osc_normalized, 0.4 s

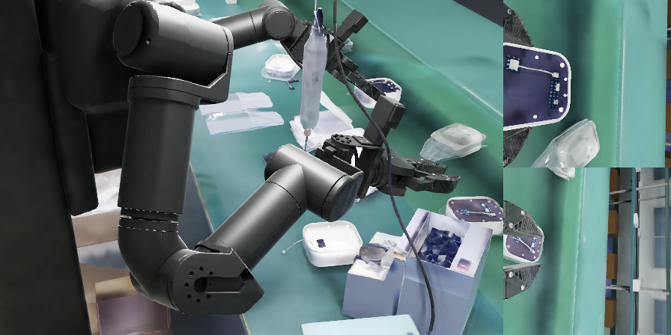R 477 -338 155, 93 -20 -30, -21 -98 0, 34. L 716 90 104, 75 -23 -62, -30 -96 0, 90. Camera -357 -933 754, 48 71 -51, 83 -56 0

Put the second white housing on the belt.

[0.000, 0.000, 0.000, 0.000, 0.000, 0.000, 0.38, 0.140, 0.073, -0.221, 0.001, -0.005, 0.074, -0.43]
